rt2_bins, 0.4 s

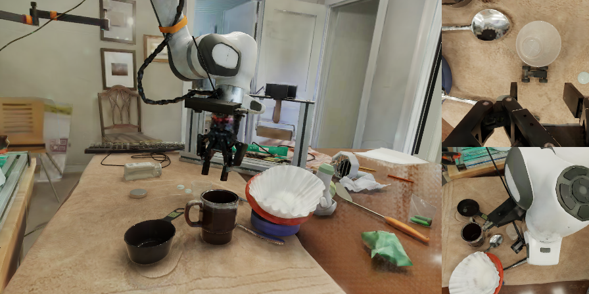R 510 -53 68, -20 -10 -97, -47 88 0, 56. Camera 209 -652 295, 45 86 -22, 89 -45 7

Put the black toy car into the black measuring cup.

0 121 125 93 128 127 124 94
